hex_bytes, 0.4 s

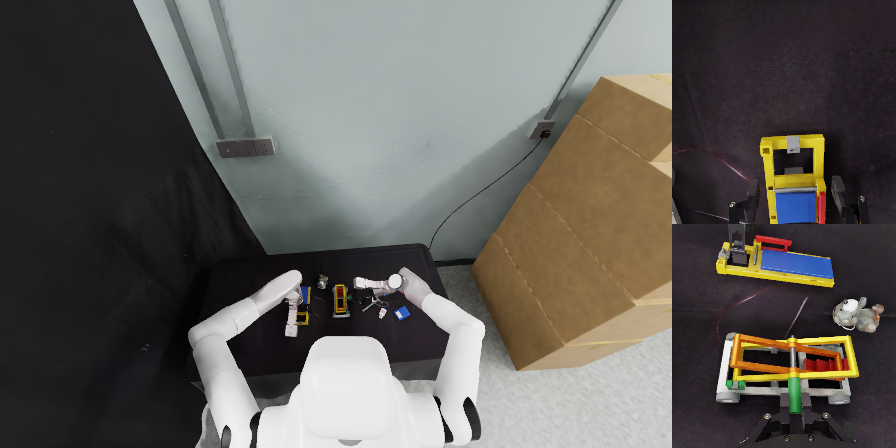R 44 1132 571, -78 62 8, -3 -17 99, 11. L -187 1126 495, 0 100 1, -100 0 0, 70. Camera 1181, -2 74 67, 100 3 0

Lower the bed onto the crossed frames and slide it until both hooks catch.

800800800800800800FFF80D8078D1800800800000
